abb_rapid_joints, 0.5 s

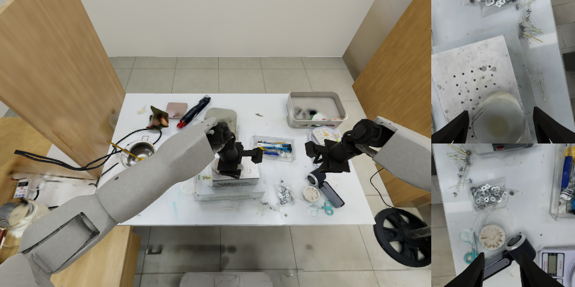R joints -25 -64 47 105 3 -33 65, 477 -292 204, 2 26 -97, 100 -9 0, 34. L joints 33 30 -57 -96 -21 37 75, 484 -21 178, -8 -36 -93, -98 21 0, 62. Torso joints -158. Base. Head 0 58. Camera 160 59 856, 53 0 -85, -1 -100 0
T_ROB_R: MoveAbsJ [-25.3,-63.7,47.4,104.8,2.5,-33.3,65.4], vmax, fine, tool0;
T_ROB_R: g_MoveTo 34.1;
T_ROB_L: MoveAbsJ [32.8,29.6,-57.1,-96.1,-21.4,36.7,74.9], vmax, fine, tool0;
T_ROB_L: g_MoveTo 61.7;
Set_torso [-157.7];
Set_base [0.0,0.0,0.0];
Set_head [0.0,57.8];

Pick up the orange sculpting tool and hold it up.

T_ROB_R: g_MoveTo 35.5;
T_ROB_L: MoveAbsJ [33.3,29.7,-57.1,-97.5,-21.2,38.2,77.0], vmax, fine, tool0;
T_ROB_L: g_MoveTo 64.0;
Set_base [-0.2,-0.1,0.0];
